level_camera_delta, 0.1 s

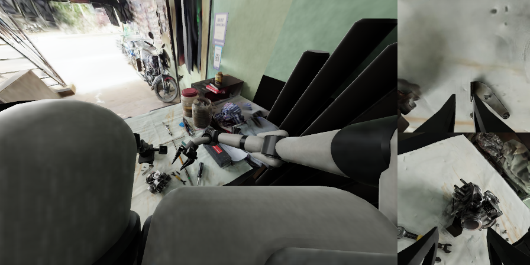R -100 498 263, -61 45 -65, -76 -55 33, 48. L -272 579 331, -1 100 3, 21 3 -98, 17. Base. Camera 617, 0 72 70, 100 -1 0

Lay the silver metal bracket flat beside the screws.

R500500500500500500501 L496478500499500500501
